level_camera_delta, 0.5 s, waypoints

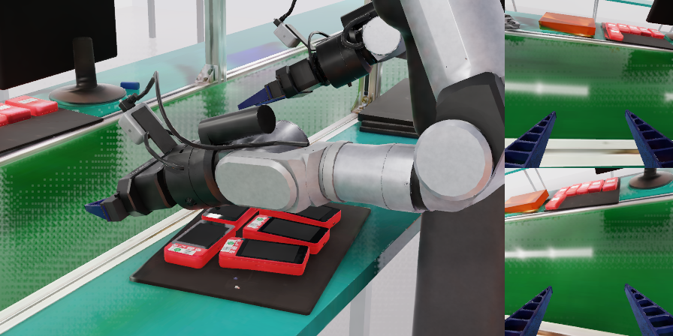R -2 403 1442, -87 42 24, 35 20 91, 88. L -200 424 1055, -77 31 56, 54 -15 83, 88. Camera 519, 0 35 94, 100 0 0

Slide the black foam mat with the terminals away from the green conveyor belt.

R551508469464502522473 L553496461522482474474
